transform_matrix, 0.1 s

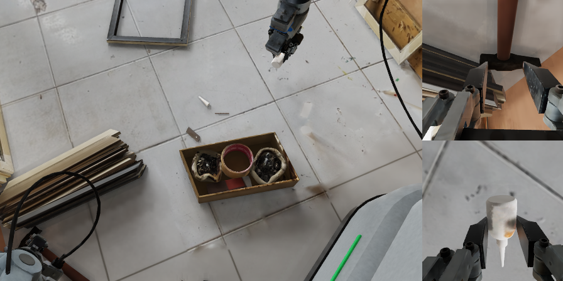R 428 -444 58, -3 -1 -100, 99 12 -3, 29. L 582 364 59, 44 3 -90, -8 100 0, 36. Camera 219 147 864, 23 -30 -93, -78 -62 0
right matrix: -0.125 0.992 -0.028 0.428 0.992 0.125 -0.010 -0.444 -0.007 -0.029 -1.000 0.058; gripper: 0.029
left matrix: -0.893 -0.081 0.442 0.582 -0.074 0.997 0.032 0.364 -0.444 -0.004 -0.896 0.059; gripper: 0.036

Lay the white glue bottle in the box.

right matrix: -0.064 0.997 -0.043 0.419 0.998 0.065 0.003 -0.407 0.006 -0.043 -0.999 0.065; gripper: 0.000
